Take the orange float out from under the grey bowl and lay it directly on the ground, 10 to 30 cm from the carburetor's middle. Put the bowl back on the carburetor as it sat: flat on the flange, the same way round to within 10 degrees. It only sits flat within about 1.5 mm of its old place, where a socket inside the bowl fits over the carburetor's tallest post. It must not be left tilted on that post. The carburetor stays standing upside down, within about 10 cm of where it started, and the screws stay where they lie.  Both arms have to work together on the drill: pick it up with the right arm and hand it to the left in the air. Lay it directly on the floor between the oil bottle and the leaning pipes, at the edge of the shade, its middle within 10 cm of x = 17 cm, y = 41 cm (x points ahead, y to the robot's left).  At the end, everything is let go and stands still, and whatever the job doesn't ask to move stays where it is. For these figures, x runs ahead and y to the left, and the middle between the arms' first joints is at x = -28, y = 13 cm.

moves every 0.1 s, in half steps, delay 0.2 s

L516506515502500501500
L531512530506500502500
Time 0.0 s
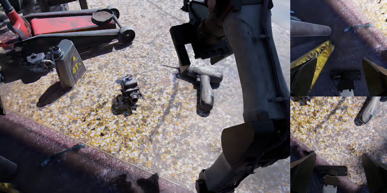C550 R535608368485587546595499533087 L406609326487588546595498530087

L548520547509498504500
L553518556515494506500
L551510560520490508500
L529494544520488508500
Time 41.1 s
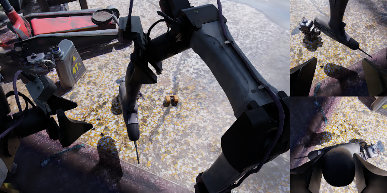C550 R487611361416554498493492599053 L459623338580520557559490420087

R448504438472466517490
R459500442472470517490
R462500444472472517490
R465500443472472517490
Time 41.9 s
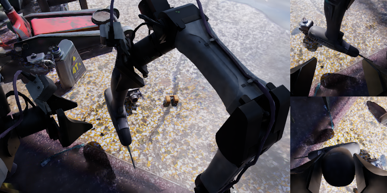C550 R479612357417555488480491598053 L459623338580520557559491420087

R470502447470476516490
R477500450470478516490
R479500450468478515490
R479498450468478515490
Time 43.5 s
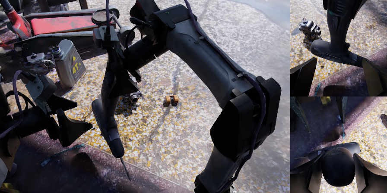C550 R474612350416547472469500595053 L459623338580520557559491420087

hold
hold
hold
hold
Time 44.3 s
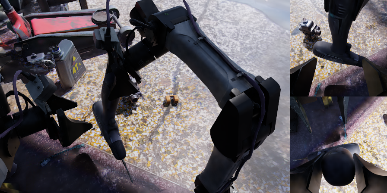C550 R474613349416546472469502595053 L459623338580520557559491420087

hold
hold
L509506506502504496500
L518512514505506493500
L534526527509512484500
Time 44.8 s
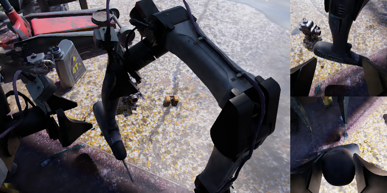C550 R474613349416546472469502595053 L459623338580519557559492420087

L550540536511516479500
L560536539511516479500
L558512539516512483500
L541490527518506488500
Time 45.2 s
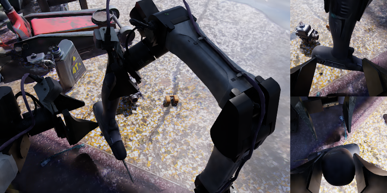C550 R474613349416546471469502595053 L465630343585512552553487416087

L534486522514500493500
L530494521509496495500
L530504521
L523510522497492497500
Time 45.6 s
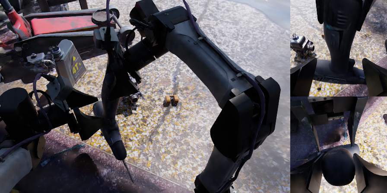C550 R474613349416546471469502595053 L472628346588503546547493412087

L516510524496490498500
L514506523496490498500
L514504525498490499500
L514502525498490499500
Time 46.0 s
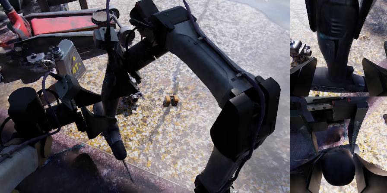C550 R474613349416546471469502595053 L475629348589503545545492411087

L513498527500490500500
L507494525501490498500
L504494521501490498500
L501494520501490498500
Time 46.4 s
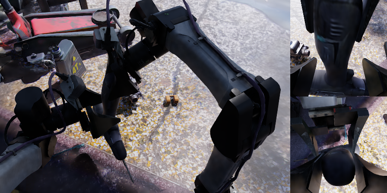C550 R474613349416546471469502595053 L478630349589504545545491411087

L501494518500490500500
L502496516500490500460
L502496516500490500460
L499498513500492500460
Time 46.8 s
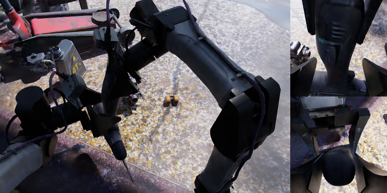C550 R474613349416546471469502595053 L478629349589503546547491412072

L499498508500496500460
L500498504500498500460
L500498504500498500460
L501498503500500500460
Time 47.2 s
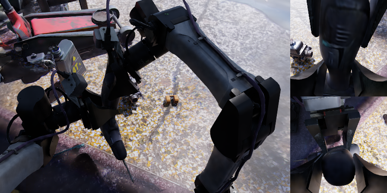C550 R474613349416546472469502595053 L477629351587503549549491413044

hold
hold
hold
hold
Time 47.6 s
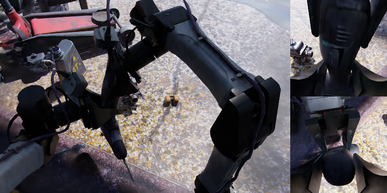C550 R474613350416546472469502595053 L478629351587503549549491413044

R501500498500500500535
R501500498500500500535
R503502499501500498530
R513524510507506483500 L499468497517502500490
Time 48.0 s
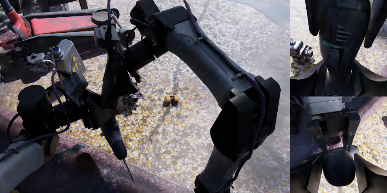C550 R472609348413539468466502594085 L478634351586507550550484415044

R516532515509510478500 L502442496530504499490
R517532516509510478500 L503440497533506498490
R517532518509510478500 L503440497531506498490
R536532523508514480500 L489442489529498497490
